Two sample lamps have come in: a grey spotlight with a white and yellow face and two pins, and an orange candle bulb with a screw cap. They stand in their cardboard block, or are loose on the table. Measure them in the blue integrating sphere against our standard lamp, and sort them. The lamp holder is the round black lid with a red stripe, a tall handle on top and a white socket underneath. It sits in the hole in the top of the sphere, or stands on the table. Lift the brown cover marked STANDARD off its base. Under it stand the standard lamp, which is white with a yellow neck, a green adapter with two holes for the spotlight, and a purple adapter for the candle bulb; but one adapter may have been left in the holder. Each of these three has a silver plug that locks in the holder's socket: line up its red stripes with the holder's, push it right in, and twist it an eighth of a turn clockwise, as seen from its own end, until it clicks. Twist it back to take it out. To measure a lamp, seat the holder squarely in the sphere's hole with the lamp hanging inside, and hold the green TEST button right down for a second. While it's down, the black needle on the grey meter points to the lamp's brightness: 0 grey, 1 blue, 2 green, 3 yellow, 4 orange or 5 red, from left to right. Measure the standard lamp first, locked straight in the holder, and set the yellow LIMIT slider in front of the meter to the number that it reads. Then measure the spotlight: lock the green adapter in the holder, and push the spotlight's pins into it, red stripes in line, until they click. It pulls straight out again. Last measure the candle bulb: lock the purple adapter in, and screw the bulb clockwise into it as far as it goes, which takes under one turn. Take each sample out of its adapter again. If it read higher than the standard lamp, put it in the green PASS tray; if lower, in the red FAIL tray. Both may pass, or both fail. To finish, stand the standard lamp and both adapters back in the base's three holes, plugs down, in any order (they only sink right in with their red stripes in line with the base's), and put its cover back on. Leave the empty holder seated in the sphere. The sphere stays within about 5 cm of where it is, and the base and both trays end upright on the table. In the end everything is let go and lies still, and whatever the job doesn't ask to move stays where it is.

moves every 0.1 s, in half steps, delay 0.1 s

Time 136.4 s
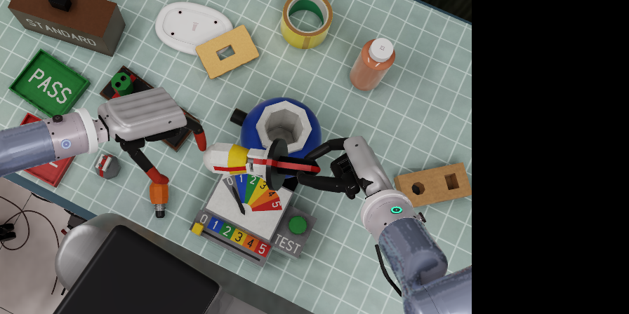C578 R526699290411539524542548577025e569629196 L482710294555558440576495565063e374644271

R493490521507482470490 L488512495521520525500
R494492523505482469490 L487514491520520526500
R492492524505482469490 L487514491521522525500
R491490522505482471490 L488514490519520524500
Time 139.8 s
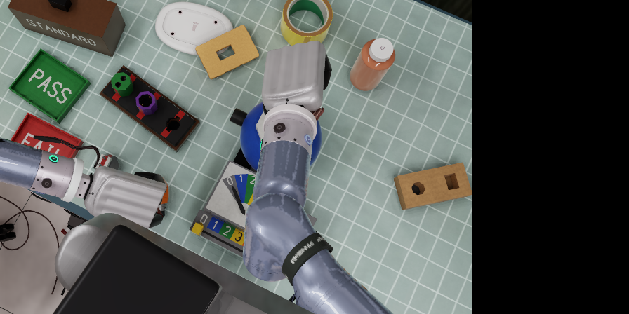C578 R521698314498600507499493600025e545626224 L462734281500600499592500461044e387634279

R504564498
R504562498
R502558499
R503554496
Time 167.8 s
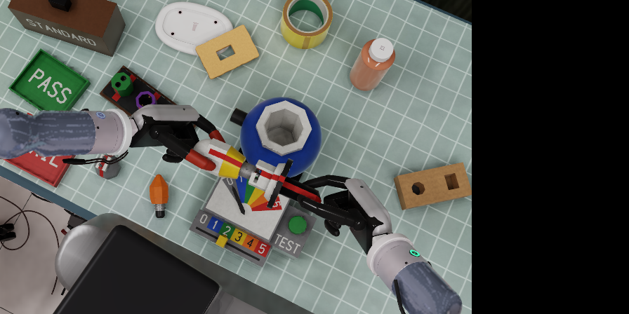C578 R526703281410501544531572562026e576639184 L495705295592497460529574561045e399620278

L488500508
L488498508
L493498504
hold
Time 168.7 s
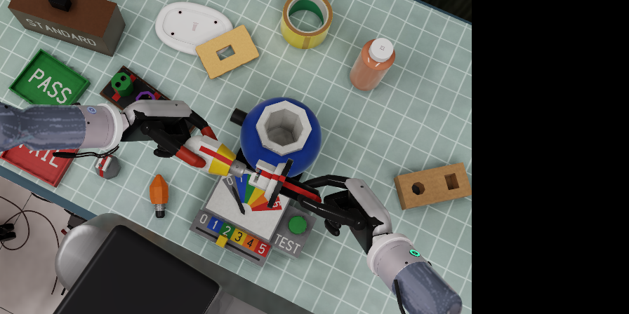C578 R526703281410501544531572562025e576639184 L490706298589502454531570564045e396621277

L486514521528522506490
L491514518528522506490
L491514518528522506490
L490516516528522506490
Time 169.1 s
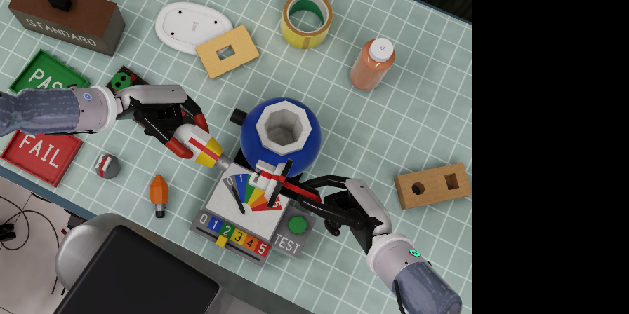C578 R526703281410501544531572562025e576639184 L487709302580517442540558571045e394624278

L490516516528522506490
L491514518528522506490
L492514520528522506490
L491514518528522506490
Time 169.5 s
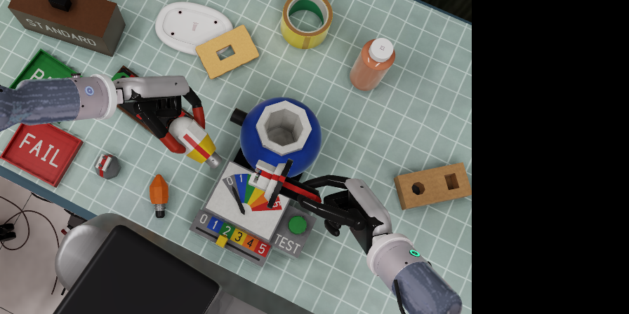C578 R526703281410501544531572562025e576639184 L484712305568534435549544575045e393627279

L490516516526522507490
L491516518526522507490
L491514518528524506490
L492514515527524505490
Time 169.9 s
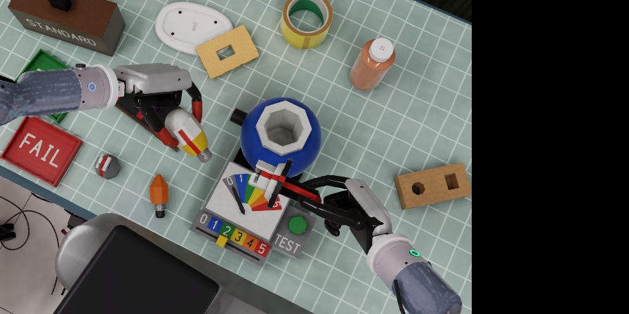C578 R526703281410501544531572562025e576639184 L482716309553552433560532573045e391631280

L492514515527522505490
L492516515528522506490
L491514518528522506490
L491514518527522505490
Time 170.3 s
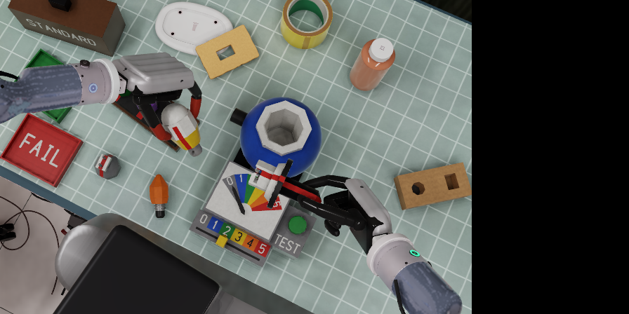C578 R526703281410501544531572562025e576639184 L480719312539568437571521567045e388636280

L492516515525522505490
L492516515526522507490
L493514517528522506490
L492514515527522505490
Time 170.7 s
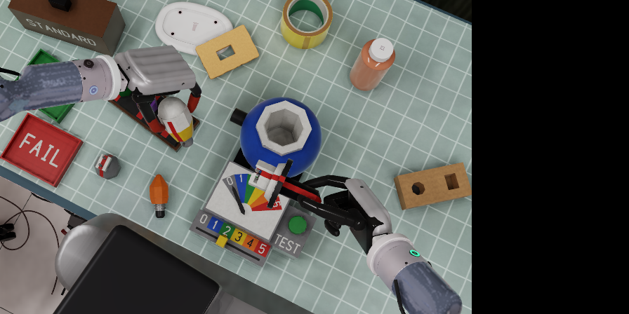C578 R526703281410501544531572562025e576639184 L478722316525581448581512557045e386642280

L491514513527522505490
L492516515525522505490
L492516515526522507490
L492514515526520507490
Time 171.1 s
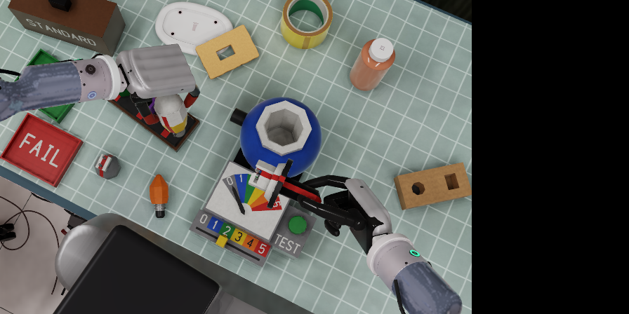C578 R526703281410501544531572562025e576639184 L475725319513592462590506544045e383650279

L492514515527522505490
L492516515527522505490
L491516513525520505490
L493520512525522505490
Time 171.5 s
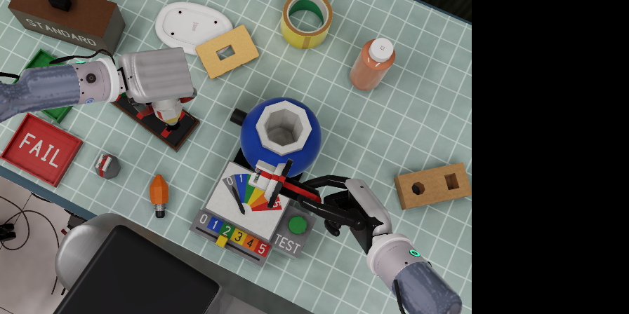C578 R526703281410501544531572562025e576639184 L473728323503598482596503529045e381659277

L491526513525522505490
L495548507517516503490
L497564504510510502490
L498566501505506502490
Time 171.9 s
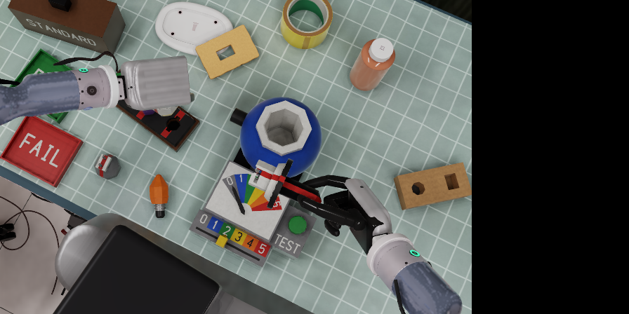C578 R526703281410501544531572562025e576639184 L471735325498600497599503517045e380668275

L500554500
L502544499
L501536497
L501528497
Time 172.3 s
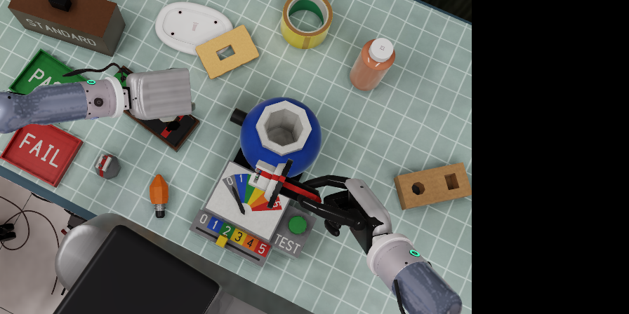C578 R526703281410501544531572562025e576639184 L471747326497600499599503515045e382679273

L502524499
L502518499
L503516496
L501514497
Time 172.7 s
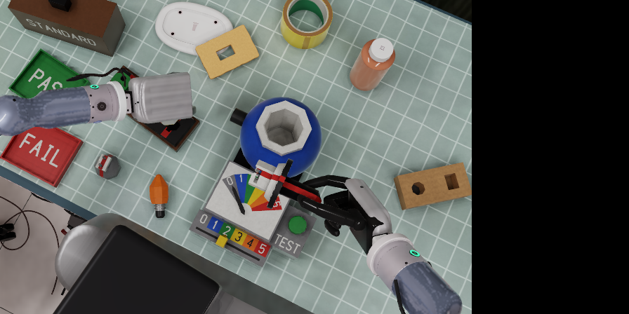C578 R526703281410501544531572562025e576639184 L471750326497600499599503515045e384682272

L502514499
L502514499
L502510499
L501504497
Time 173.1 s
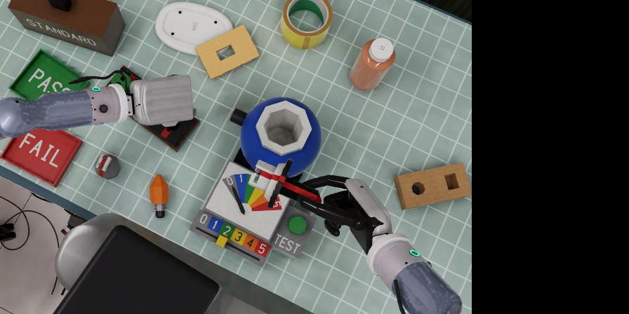C578 R526703281410501544531572562025e576639184 L471753326497600499599503515045e384684271

hold
hold
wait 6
L502506499
L503512501501498497490
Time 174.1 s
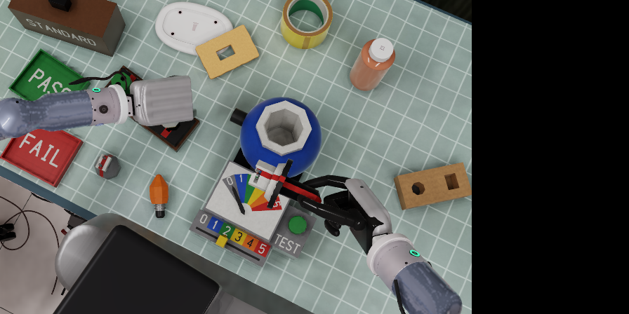C578 R526703281410501544531572562025e576639184 L471753325497600498599503515045e385685271

L501514502
L499514503
L499514503
L498514501
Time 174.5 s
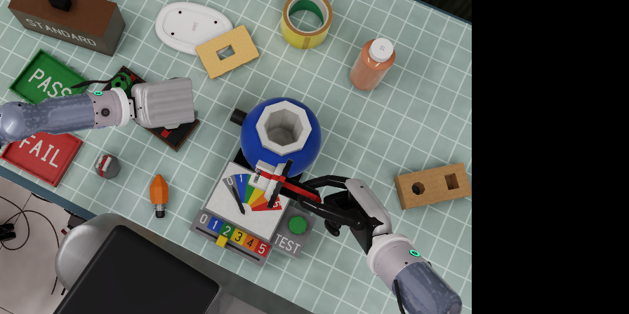C578 R526703281410501544531572562025e576639184 L472756325499600499599502516045e386687269

L500514500
L500514500
L500514500
L498512501
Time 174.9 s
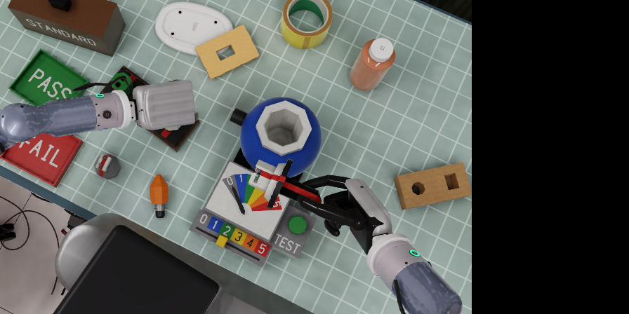C578 R526703281410501544531572562025e576639184 L472759325499600499599502516045e387689269

L498514501
L498514501
L500508500
hold
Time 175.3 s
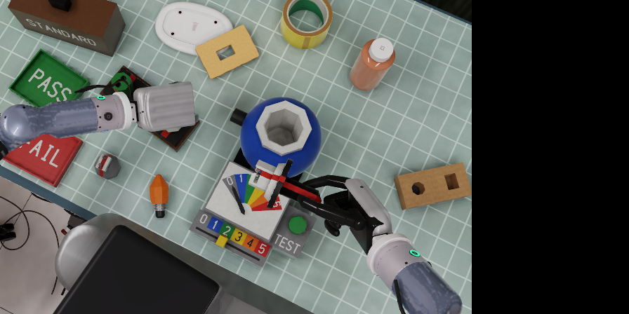C578 R526703281410501544531572562025e576639184 L472761325499600499599502516045e388691268

hold
hold
L500500500500500500529
L500500500500500500529
L500500500500500500522
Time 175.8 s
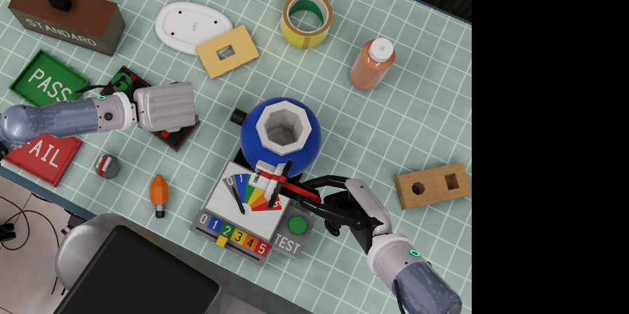C578 R526703281410501544531572562025e576639184 L472761325499600499599502516060e388691268

L500500500500500500507
hold
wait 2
L498452501
L498404501
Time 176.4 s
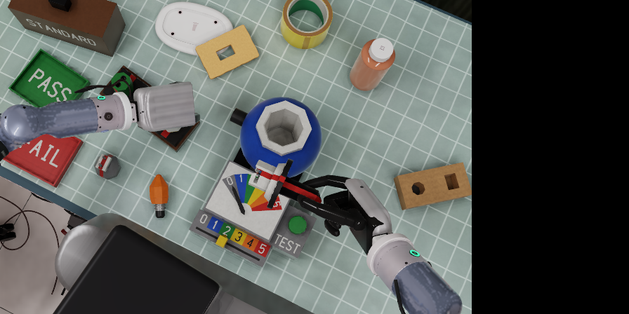C578 R526703281410501544531572562025e576639184 L472760325499600497599501517063e387689268

L478408520505486502500
L458440532506472504500
L445474538506466504500
L444492539506464504500
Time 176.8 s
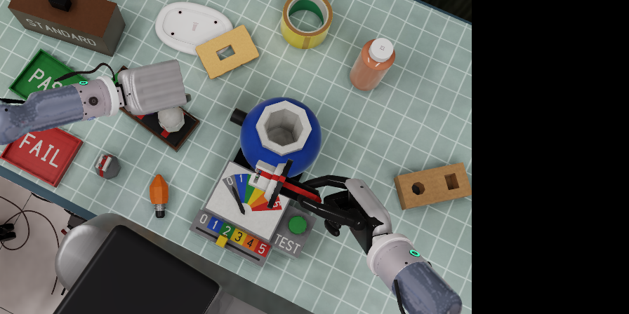C578 R526703281410501544531572562025e576639184 L466744330501600496594500535063e381670274

L444500536504464504496
L442498540505464506500
L442498540504460503500
L444498536501460502500
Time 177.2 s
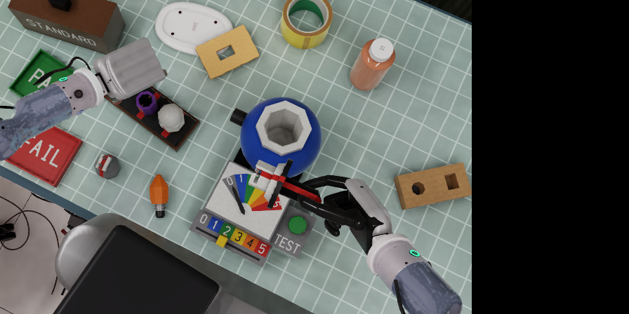C578 R526703281410501544531572562025e576639184 L456744338500600499581500559063e385653281

L446510536501460502500
L451518536501462502500
L469518518500476500500
L487526506500492500500
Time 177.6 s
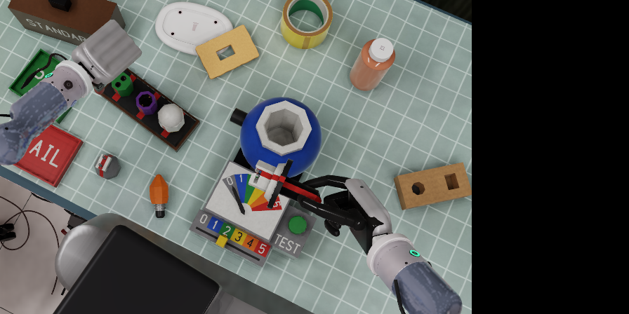C578 R526703281410501544531572562025e576639184 L447746344500600499564500577063e389652283

L495536503
L494538501500498500500
L495532498
L495526498
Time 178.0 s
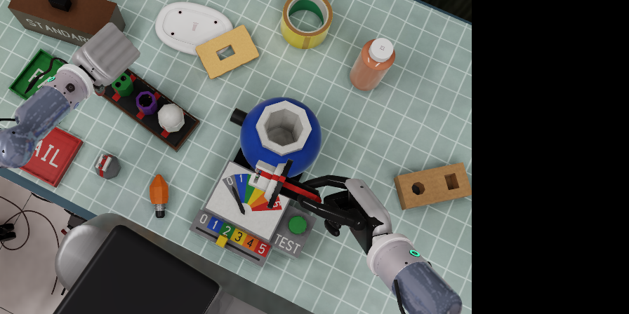C578 R526703281410501544531572562025e576639184 L446751345501600499563500577063e390656284

L496520500499498503500
L496518500
L498516501
L496516500
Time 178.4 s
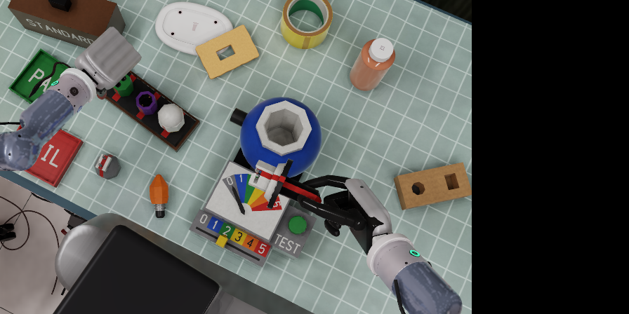C578 R526703281410501544531572562025e576639184 L446755345500600499563501578063e391659284

L496516500
L496514500500498500500
L497508499
L497502499
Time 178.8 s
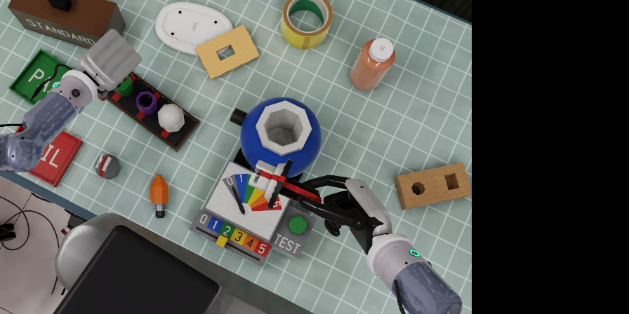C578 R526703281410501544531572562025e576639184 L446758345501600499562500579063e391662284

L496500500
L497500499
L497500499
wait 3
L498514501
L498522501
L499526498501498502500
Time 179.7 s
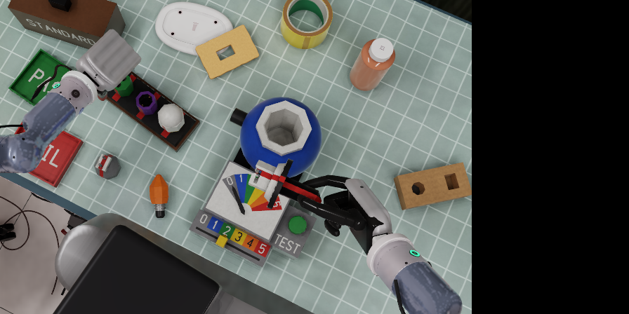C578 R526703281410501544531572562025e576639184 L445759345500600499562500579063e392663284

L501522497
L502514499
L500512500
L500514500
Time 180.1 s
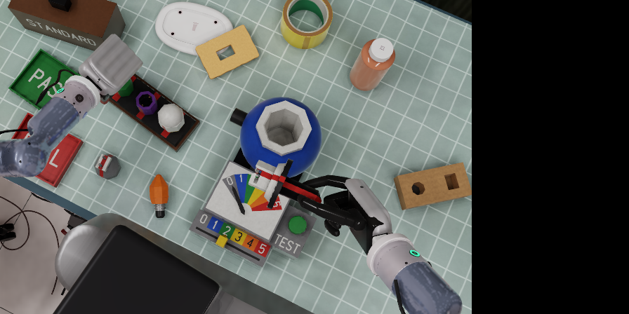C578 R526703281410501544531572562025e576639184 L445763345500600500561500579063e393667283

L501516497
L502516499
L500512500
L499506498500500500460
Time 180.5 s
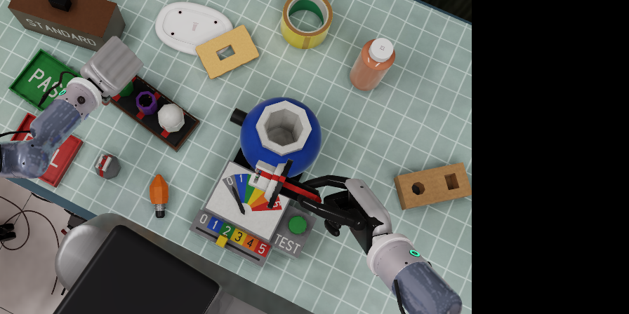C578 R526703281410501544531572562025e576639184 L445765345500600500561500579063e393669283

L499502498500500500460
L501502497500500500467
L501502497500500500470
L501502497500500500470
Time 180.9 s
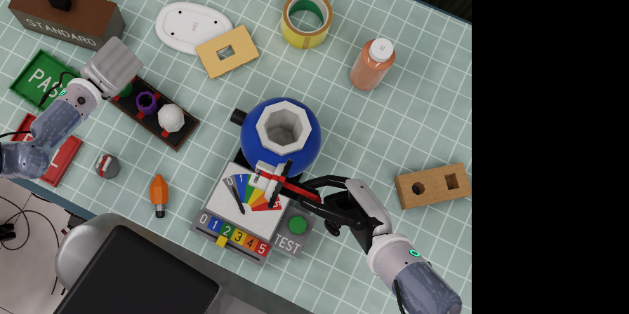C578 R526703281410501544531572562025e576639184 L445765345500600500561500579035e393669283

L501502497498500501470
hold
hold
hold
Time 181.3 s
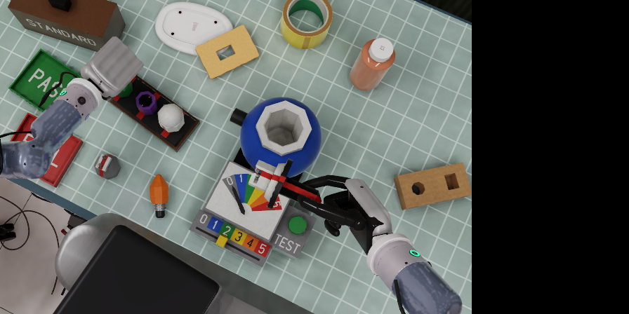C578 R526703281410501544531572562025e576639184 L445765345499600500561500580035e393669283

hold
L500486500
L498474501
L498452505
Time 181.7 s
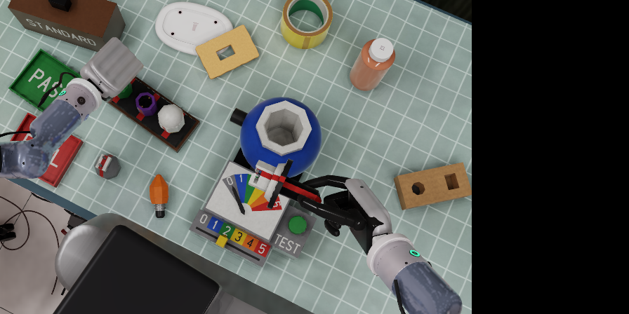C578 R526703281410501544531572562025e576639184 L445764345499600499561501579035e393667284

L498438505
L502408504504496498490
L504388503504494498490
L516398492501480493490
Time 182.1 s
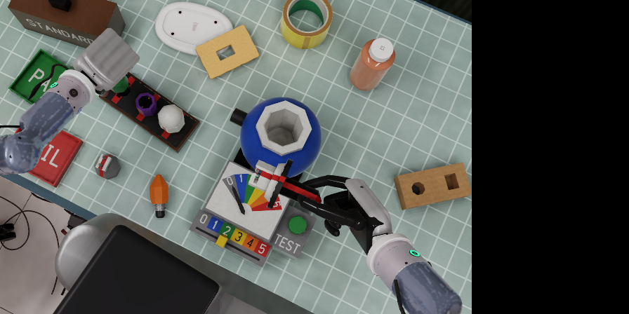C578 R526703281410501544531572562025e576639184 L446748343500600498560501580035e393653285

L528418480496468487490
L538446468492466484490
L538458472495466485490
L536466469495466485490
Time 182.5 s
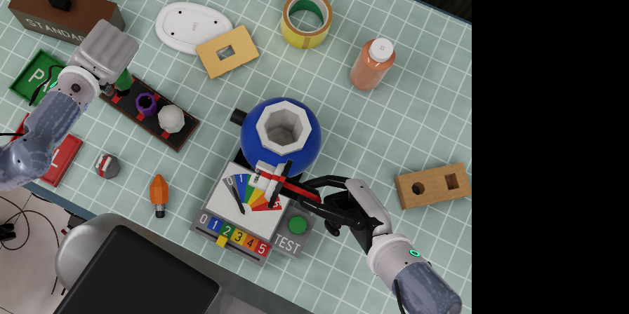C578 R526703281410501544531572562025e576639184 L451737338509599495542501591035e398643286

L538468468495466485490
L538468468493466486490
L539470467492466484490
L540470469490466485490
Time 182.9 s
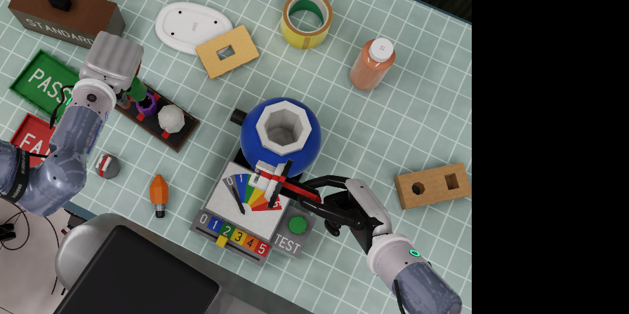C578 R526703281410501544531572562025e576639184 L459731330523597492515504599035e409641289

L538470468488466486490
L537468471485468483490
L535470472481470485490
L534470474479472484490
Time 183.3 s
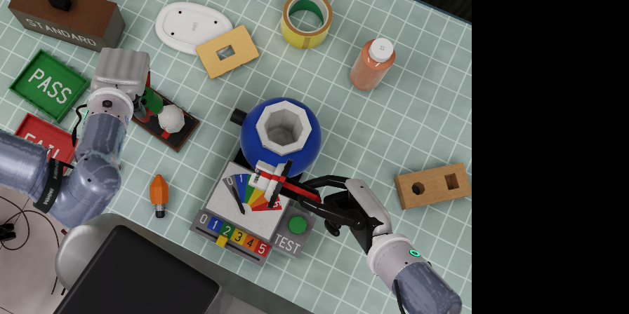C578 R526703281410501544531572562025e576639184 L465727323533593488496514599035e415640289

L535468476479472484490
L531470476477474485490
L531472478474478484490
L528474480471480483490
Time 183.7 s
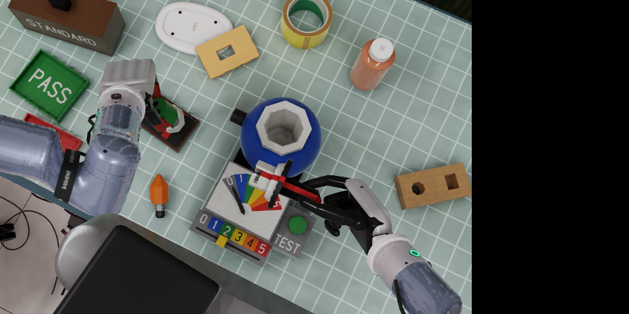C578 R526703281410501544531572562025e576639184 L471722316546586479481533593035e418637289

L529474481471480481490
L527476482471482481490
L525478483469484482490
L523478484467486483490
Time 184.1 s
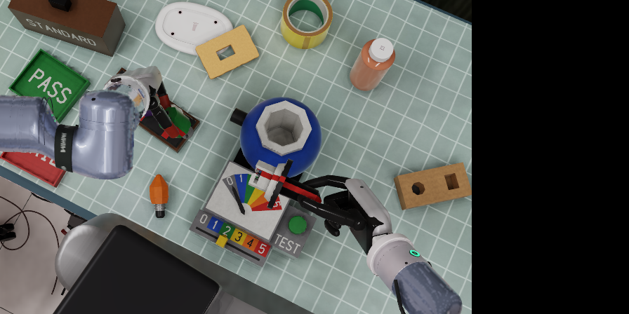C578 R526703281410501544531572562025e576639184 L477718310560572465476557578035e415637288

L523478484467486483490
L524480481468486480490
L523482480467486483490
L522482482467486483490
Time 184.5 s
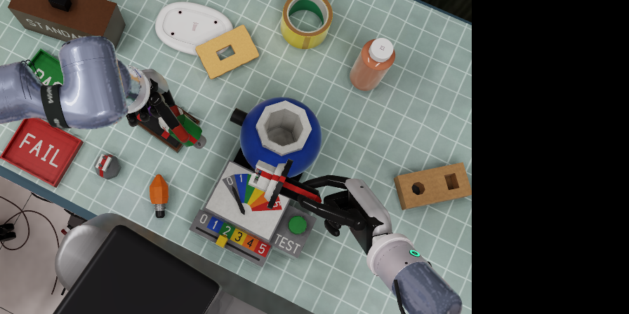C578 R526703281410501544531572562025e576639184 L482714306571555456478577560035e413639289

L524482481467486483490
L522484480465486484490
L521482479465486484490
L521482479465486484490
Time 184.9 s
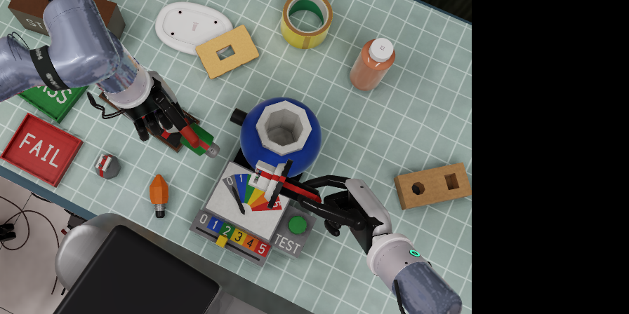C578 R526703281410501544531572562025e576639184 L486711302579537452483589541035e413643290

L521482479465488484490
L520484481468488485490
L517486485473490486490
L513488487479492488490
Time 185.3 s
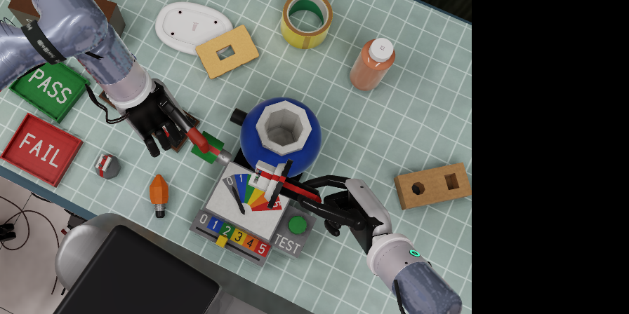C578 R526703281410501544531572562025e576639184 L491707297587515452492598517035e414649290

L507494492486494494490
L505494493489496496490
L507492492488496495490
L509490491486496494490
